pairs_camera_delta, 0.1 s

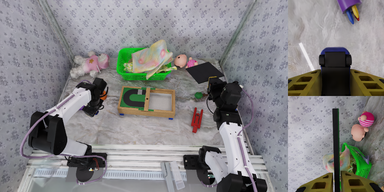R 331 -82 767, 0 -70 71, 15 70 69, 6. L -289 86 879, -29 43 85, 41 -75 52, 29. Camera 869, -1 -56 -83

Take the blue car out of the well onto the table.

R: position x=+0 y=+0 z=+0 grip=-6 | L: position x=-23 y=+43 z=+21 rotation rx=+1.0 ry=-4.8 rz=-6.2 grip=-29
